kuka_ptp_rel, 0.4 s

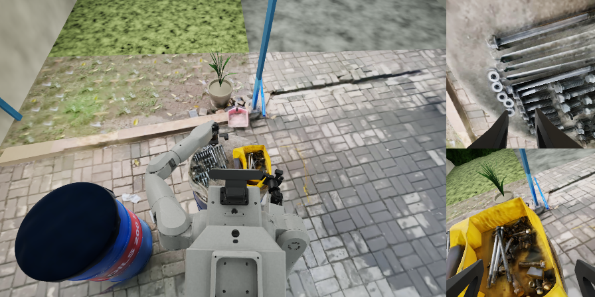R joints 31 7 -8 127 -14 -29 3, 439 -255 154, 93 0 -36, -11 -95 -28, 89. L joints 58 29 -73 -69 -19 43 77, 675 117 98, 1 0 -100, -100 -9 -1, 26. Camera -154 37 1460, 50 1 -86, 2 -100 1

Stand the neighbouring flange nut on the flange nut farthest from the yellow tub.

L: PTP_REL {A1 -2.52, A2 0.54, A3 4.07, A4 3.21, A5 1.87, A6 7.71, A7 -3.14}
L: GRIP(26.8)
